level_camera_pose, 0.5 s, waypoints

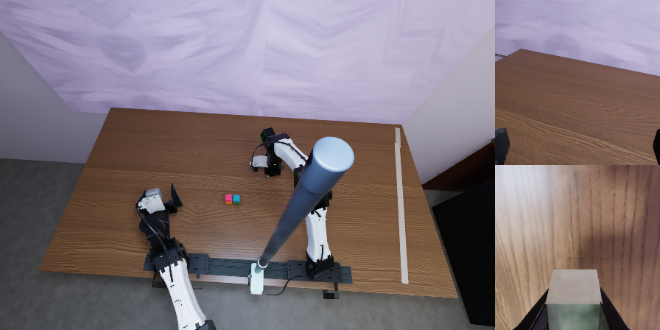R 129 960 497, 0 100 0, 7 0 100, 24. L -300 803 340, -23 11 97, 97 -7 24, 96. Camera 1009, 2 87 49, 100 -2 0
R532740374500600500507500600024 L425701335477511597597493524096

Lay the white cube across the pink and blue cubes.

R495723345500600499504501600000
